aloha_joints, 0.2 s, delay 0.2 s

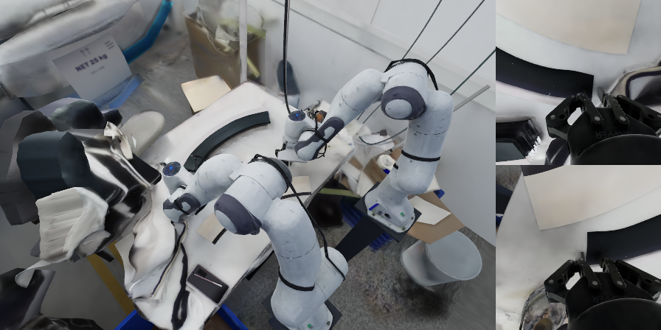R joints 17 18 2 -140 -2 159 69, 455 -143 15, 0 0 -100, 76 66 0, 35. L joints -2 30 9 -119 -8 148 -6, 578 383 14, -1 0 -100, -31 95 0, 33. Camera 17 525 1139, 42 -38 -83, -67 -74 0
[-0.032, 0.527, 0.162, -2.075, -0.142, 2.585, -0.102, 0.38, 0.298, 0.320, 0.040, -2.451, -0.041, 2.773, 1.208, 0.39]

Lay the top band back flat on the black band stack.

[-0.029, 0.541, 0.157, -2.069, -0.141, 2.594, -0.103, 0.00, 0.299, 0.324, 0.038, -2.456, -0.042, 2.791, 1.199, 0.00]
